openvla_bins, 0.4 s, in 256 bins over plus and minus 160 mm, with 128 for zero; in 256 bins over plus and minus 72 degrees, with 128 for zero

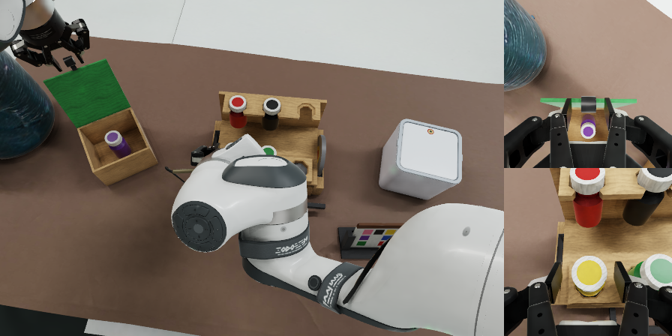R -44 -40 710, 6 -33 94, 99 11 -2, 59. L -391 -227 688, -14 20 97, 88 -43 22, 45. Camera 777, 1 -42 -91

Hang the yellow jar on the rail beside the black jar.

127 128 129 128 128 128 55 128 128 128 128 128 128 128
